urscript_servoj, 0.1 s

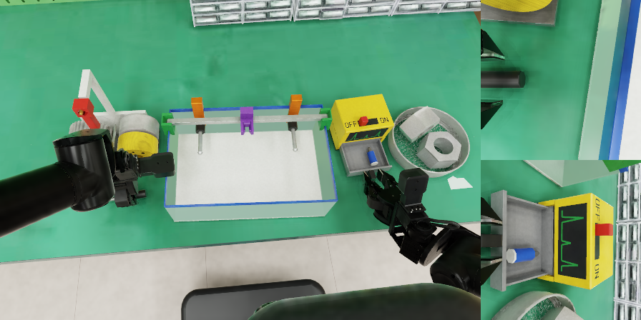R joints -13 -59 69 -90 -64 -19 -29, 450 -320 23, 86 5 -50, 5 -100 0, 34. L joints -79 43 -123 -84 31 37 -36, 468 305 23, 5 2 -100, -99 -9 -5, 42. Camera 151 58 862, 41 -4 -91, -10 -99 0
servoj([-0.2192, -1.0222, 1.2052, -1.5781, -1.1227, -0.3357, -0.5111]) # right
rq_move(174) # right
servoj([-1.3868, 0.7533, -2.1396, -1.4621, 0.5494, 0.6378, -0.6223]) # left
rq_move(153) # left

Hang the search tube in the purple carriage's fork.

servoj([-1.3590, 0.7357, -2.1356, -1.4208, 0.5499, 0.6179, -0.6146]) # left
rq_move(150) # left
